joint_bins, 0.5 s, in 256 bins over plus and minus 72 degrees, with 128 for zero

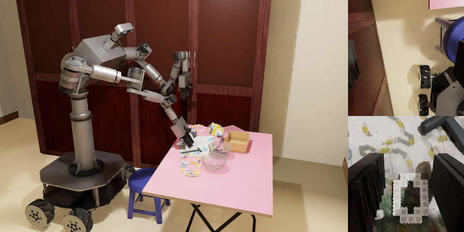R joints 28 103 -23 -21 61 53 76, 524 35 29, 56 6 -83, 10 -99 -1, 36. L joints 3 61 -89 -113 -39 147 -41, 352 446 199, 1 0 -100, -2 -100 0, 72. Camera 1036 -1677 859, -32 88 -34, 94 34 0

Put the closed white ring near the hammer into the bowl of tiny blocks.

127 128 127 126 127 128 130 145 128 128 128 128 128 128 128 252
